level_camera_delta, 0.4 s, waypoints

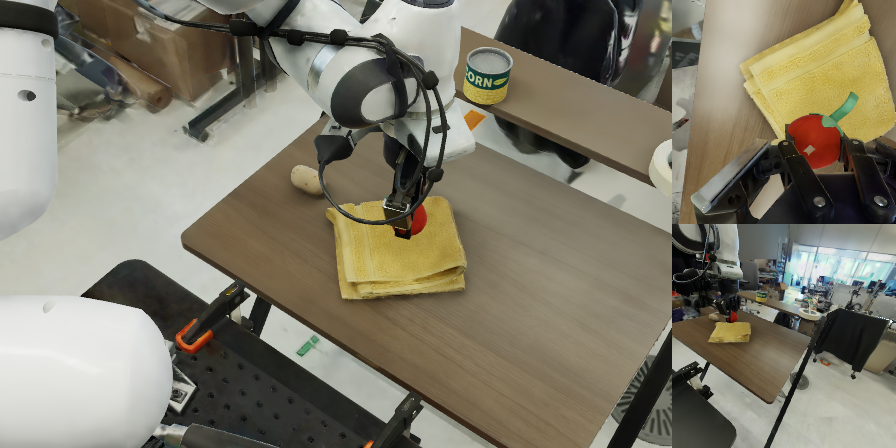R 95 848 803, 1 100 -1, 34 1 94, 40. Camera 943, 0 73 68, 100 0 0

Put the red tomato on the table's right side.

R667506452501501501460
